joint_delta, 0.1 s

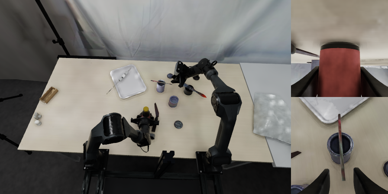R joints 6 124 -98 44 64 -90, 462 -121 143, 14 62 -77, 98 -22 1, 30. L joints -76 115 -40 95 54 24, 256 44 39, 83 -7 -55, 8 100 -1, 49. Camera -148 30 931, 52 2 -86, 4 -100 0

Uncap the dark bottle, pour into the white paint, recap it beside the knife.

R560409589447429659501 L500500500500499499457
